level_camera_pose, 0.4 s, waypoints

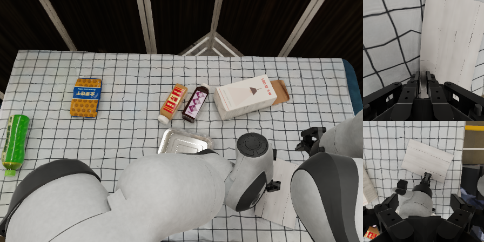R 283 563 104, 1 100 0, -1 0 -100, 85. L 265 839 89, 31 93 -20, 91 -35 -23, 10. Camera 872, 1 93 36, 100 -1 0
R571641276501600500499500400085 L566710272531593480591465477010

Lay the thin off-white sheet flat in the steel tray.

L545676277532593480591464479000
